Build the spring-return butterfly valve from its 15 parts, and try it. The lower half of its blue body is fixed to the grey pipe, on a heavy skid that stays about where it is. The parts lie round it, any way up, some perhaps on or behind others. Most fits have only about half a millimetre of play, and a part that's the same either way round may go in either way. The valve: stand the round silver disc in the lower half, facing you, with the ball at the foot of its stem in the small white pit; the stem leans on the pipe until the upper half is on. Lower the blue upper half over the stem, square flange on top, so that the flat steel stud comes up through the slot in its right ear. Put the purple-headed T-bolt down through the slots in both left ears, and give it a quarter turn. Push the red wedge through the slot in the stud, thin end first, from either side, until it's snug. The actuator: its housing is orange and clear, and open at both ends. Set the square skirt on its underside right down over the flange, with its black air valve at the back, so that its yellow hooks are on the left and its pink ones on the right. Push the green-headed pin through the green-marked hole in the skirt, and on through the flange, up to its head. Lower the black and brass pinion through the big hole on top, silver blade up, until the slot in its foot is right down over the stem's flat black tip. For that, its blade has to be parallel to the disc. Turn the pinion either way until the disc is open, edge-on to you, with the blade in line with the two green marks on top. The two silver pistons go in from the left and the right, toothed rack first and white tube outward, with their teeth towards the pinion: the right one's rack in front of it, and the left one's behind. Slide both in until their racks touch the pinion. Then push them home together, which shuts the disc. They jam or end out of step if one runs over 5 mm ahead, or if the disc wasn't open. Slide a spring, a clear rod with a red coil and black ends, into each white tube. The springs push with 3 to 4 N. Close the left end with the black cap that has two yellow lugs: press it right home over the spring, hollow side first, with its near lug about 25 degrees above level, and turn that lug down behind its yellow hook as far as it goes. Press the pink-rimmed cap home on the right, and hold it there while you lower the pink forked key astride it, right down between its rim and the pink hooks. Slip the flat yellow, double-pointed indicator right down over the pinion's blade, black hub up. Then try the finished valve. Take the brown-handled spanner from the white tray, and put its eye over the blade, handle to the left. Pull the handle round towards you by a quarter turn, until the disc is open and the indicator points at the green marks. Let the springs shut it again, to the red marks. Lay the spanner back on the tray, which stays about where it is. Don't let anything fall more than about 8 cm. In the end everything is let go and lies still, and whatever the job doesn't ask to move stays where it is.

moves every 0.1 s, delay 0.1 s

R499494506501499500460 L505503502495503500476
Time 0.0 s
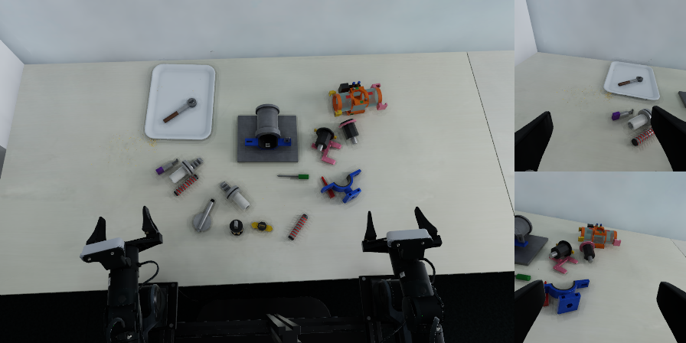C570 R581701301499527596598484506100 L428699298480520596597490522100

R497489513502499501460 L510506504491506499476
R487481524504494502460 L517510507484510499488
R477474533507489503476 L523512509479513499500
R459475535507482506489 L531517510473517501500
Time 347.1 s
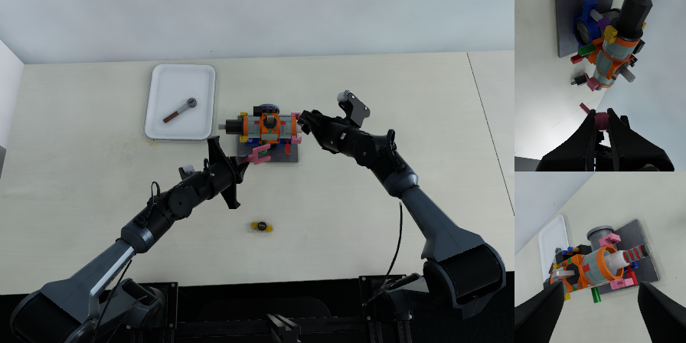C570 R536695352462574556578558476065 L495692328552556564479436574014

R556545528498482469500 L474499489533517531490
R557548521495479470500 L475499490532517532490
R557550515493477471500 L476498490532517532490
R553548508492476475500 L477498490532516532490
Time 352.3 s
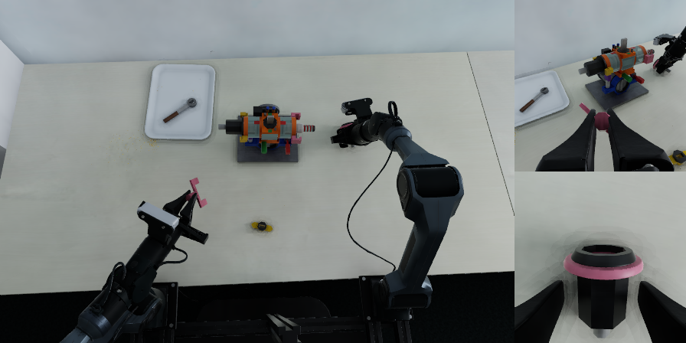C570 R573745368492594532597501523065 L467695309544523587589500455014

R500500500501499500460
R500500499500500500460
R501500498499500500466
R501501498499500500465
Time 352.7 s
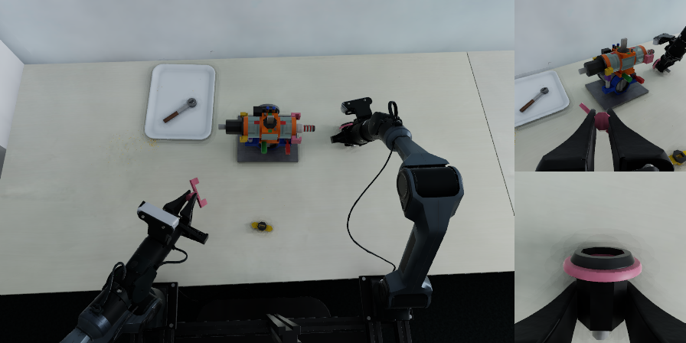C570 R573745369492594533597500524036 L467696309544523587589500455014

R501501498499500500465
R500501498
R500500498
R501500498
R500501498
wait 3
R503497498500495500490
R505493498500491500490
R506494498500487500490
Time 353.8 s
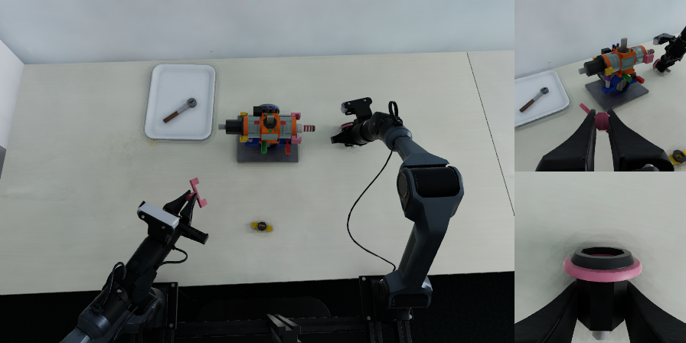C570 R573745369491594532597500526036 L467696309544523587589500455014

R505494499500486500490
R503494501501486500490
R503495503502486500490
R502498504502488500490
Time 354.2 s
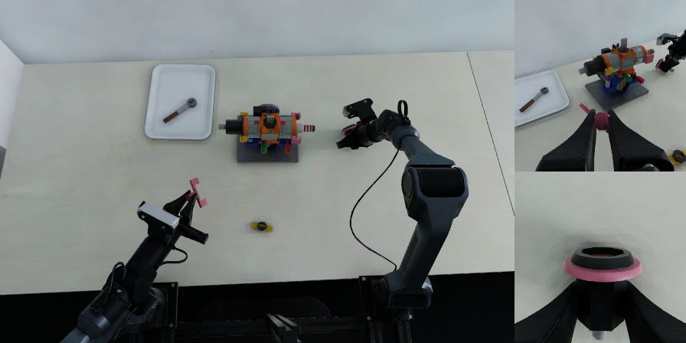C570 R575744367486595529591501541036 L467696309544523587589500455014

R502502504502490500490
R501503504501494500490
R500501504501497500490
R500500505
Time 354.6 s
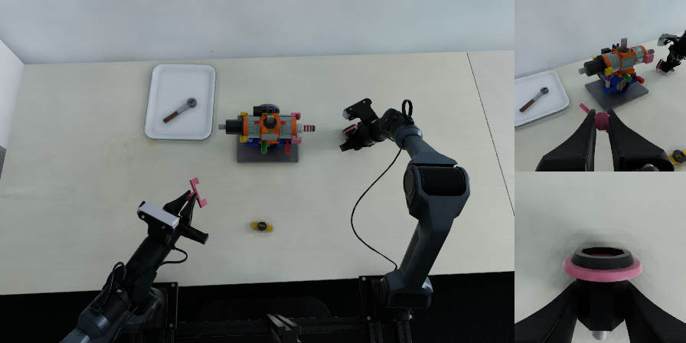C570 R576745367483594528587500550036 L467696309544523587589500455014

R500500504
R500500504
R500500503
R500500502
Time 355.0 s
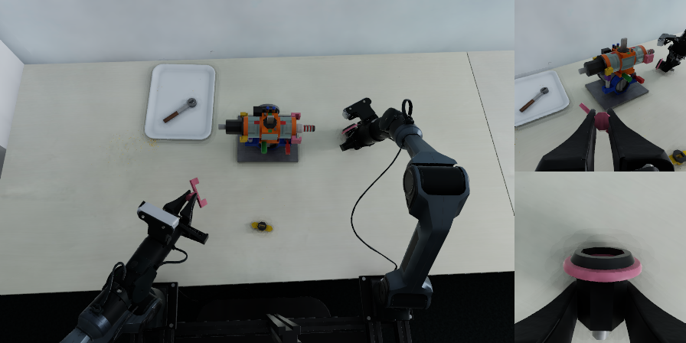C570 R576745367483594528586500550036 L467696309544523587589500455014

hold
hold
R499501500500500500518
R497501498499499499518
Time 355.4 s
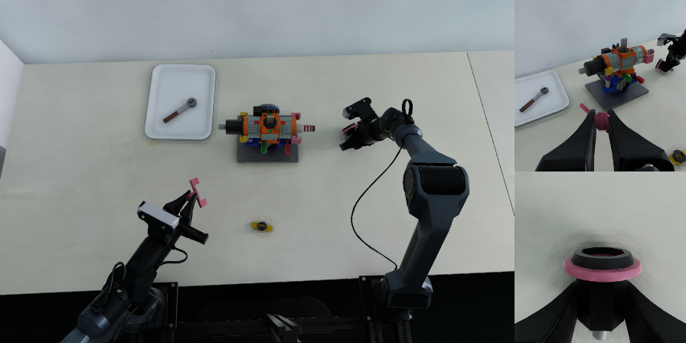C570 R576745368483594529586500550036 L467696309544523587589500455014

R499497496499500499515
R501492495
R504475491
R507460486
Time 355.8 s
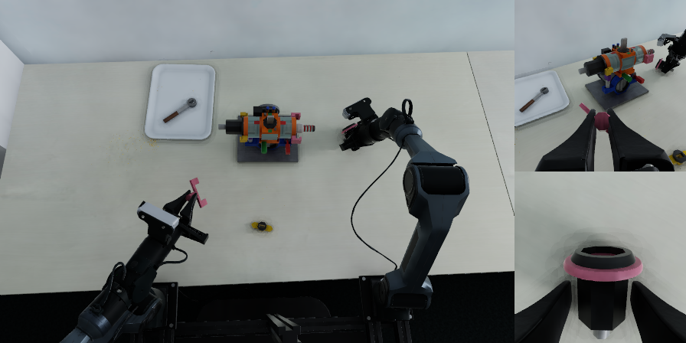C570 R576744367483594528587501550052 L467696309544523587589500455014

R507467487
R505482490
R502495493
R501499494
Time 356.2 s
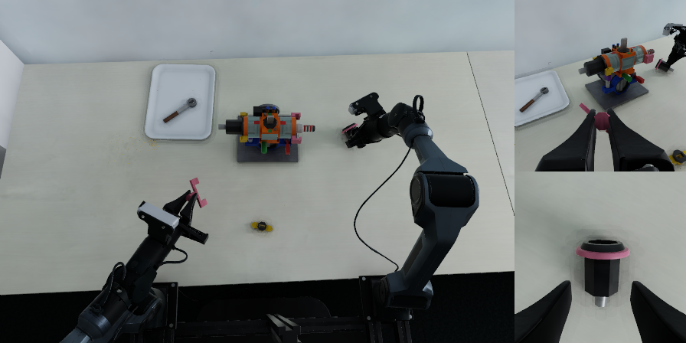C570 R577735365482594529586501550052 L467696309544523587589500455014

R501499495
R501499496
R501499497
R501498498
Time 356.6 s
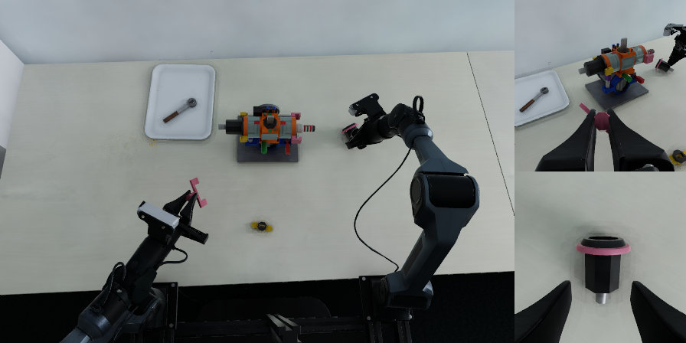C570 R577735364483594528586500550052 L467696309544523587589500455014

hold
hold
hold
hold
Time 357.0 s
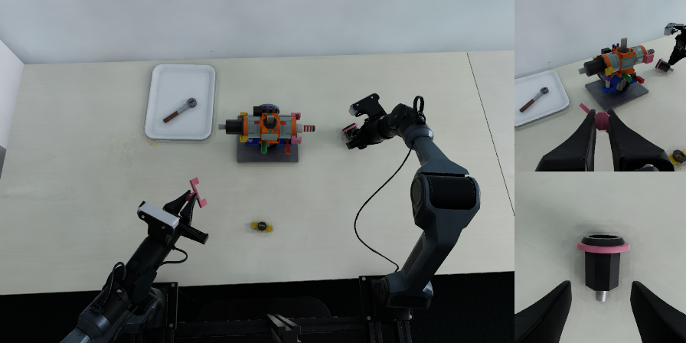C570 R577734364484594528586500550052 L467696309544523587589500455014

R510502498501502496490
R521503496502504493490 L499500501
R538503493506507487494
R552502493510510482500
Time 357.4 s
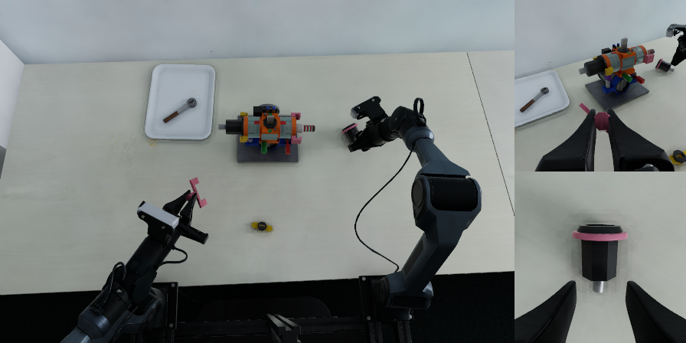C570 R581735362488595528587497549043 L467695309543523587589500455014

R563496489518510478500
R568491486524508476500
R550487482529501482500
R529484482531494489500
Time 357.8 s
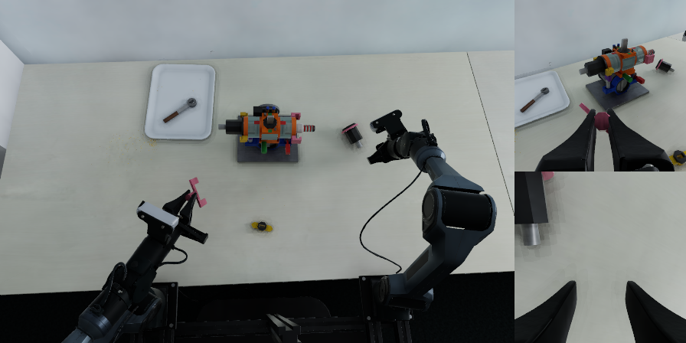C570 R601735356514589544588468537043 L467695309543523587589500455014

R497488485530486502500
R474493488529482513500
R456501494524478525500
R450505498521479532500
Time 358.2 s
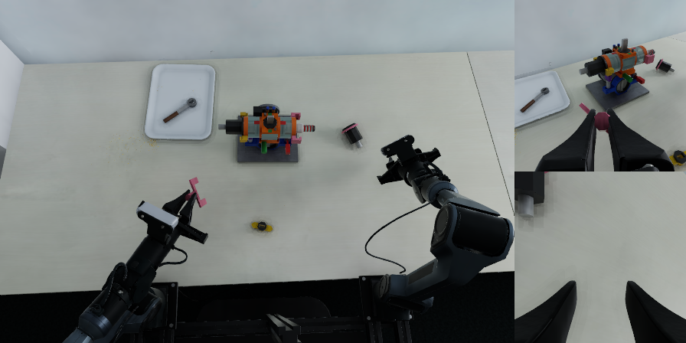C570 R602734349505571570584459536043 L467695309543523587589500455014

R457507503516483536500
R464509503512486536500
R474506502509490532500
R481501503508493527500
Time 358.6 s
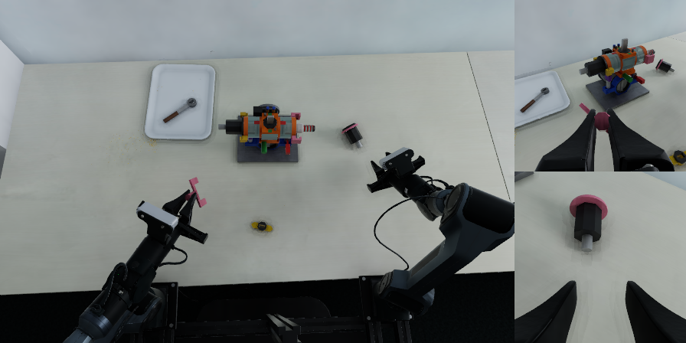C570 R590737348468555577588486546043 L467695309544523587589500455014

R485500510507495517500
R488501515505497509500
R492501513504499504500
R495499509503499502500
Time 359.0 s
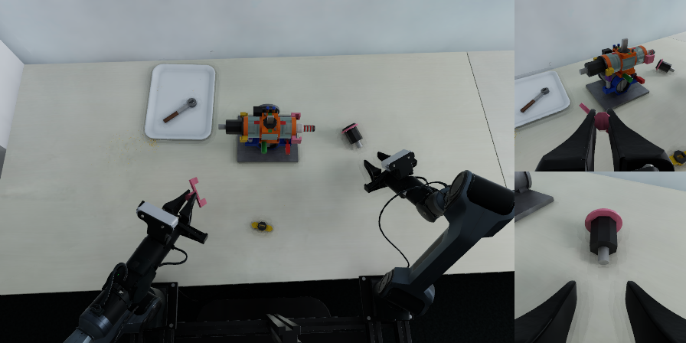C570 R585739349456546577587499550043 L467695309544523587589500455014

R497498506503500502500
R499497506503500501500
R499497506503500501500
R499497505
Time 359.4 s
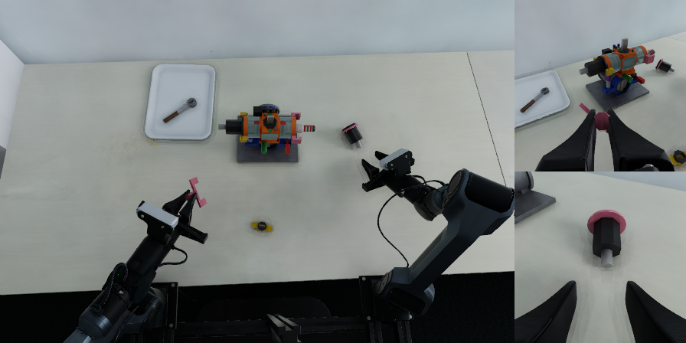C570 R584739350455545577586500551043 L467695309544523587589500455014

R499498504
R499499503
hold
hold
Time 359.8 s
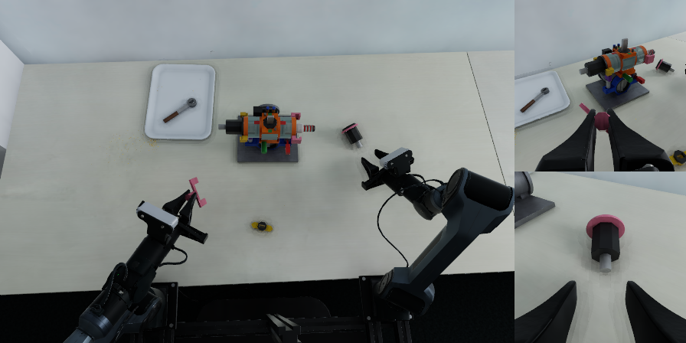C570 R584738351455543578587500550043 L467695309544523587589500455014

hold
hold
R497504509
R494507517
R494508519
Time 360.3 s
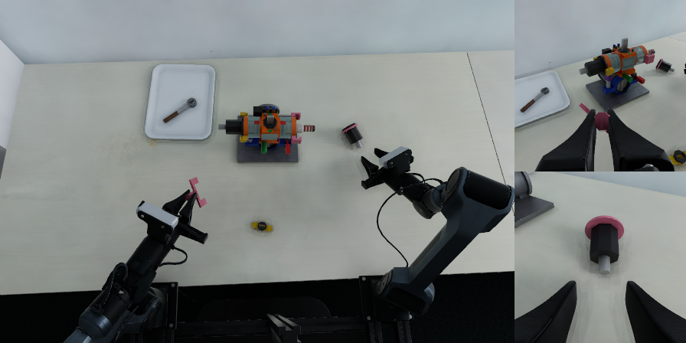C570 R583739353455543578586499550043 L467695309543523587589500455014

R494509517
R495509513
R496509511
R497508508498502500500
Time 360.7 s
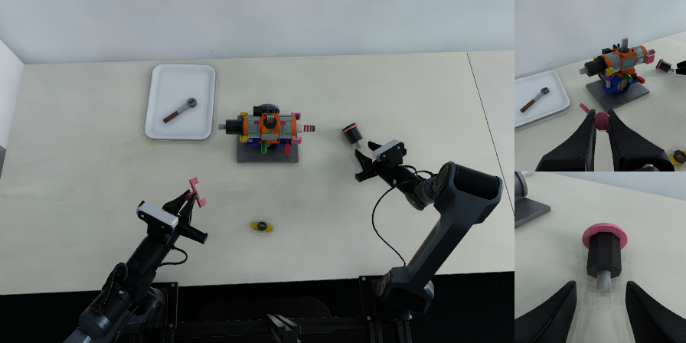C570 R580741359454541579586498551043 L467695309543523587589500455014

R498507507
R499507506
R499507506
R499507506
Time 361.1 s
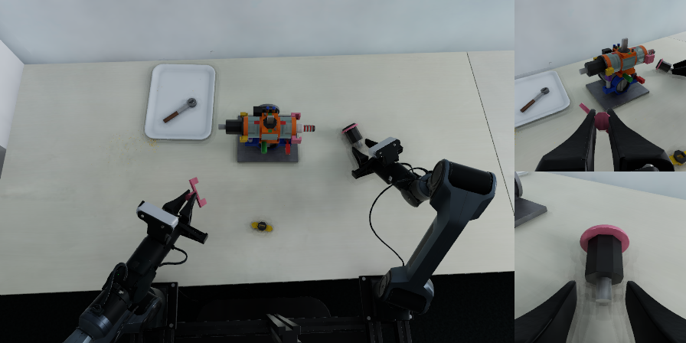C570 R579742361454541579586498551043 L467695309543523587589500455014

R499506504
R500505502
R501504500
R502504500
